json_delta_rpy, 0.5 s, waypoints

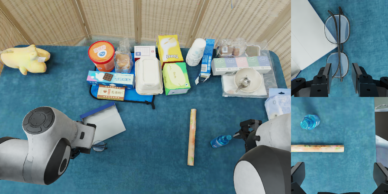R 324 -247 303, -4 2 -100, -100 1 4, 85. L 321 253 87, -1 0 -100, -100 1 1, 26. Camera 241 9 840, 37 3 -93, 12 -99 2

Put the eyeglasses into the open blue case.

{"left": {"position": {"x": 2.8, "y": 0.4, "z": -56.7}, "rotation": {"roll": 0.0, "pitch": -0.1, "yaw": -0.2}}}
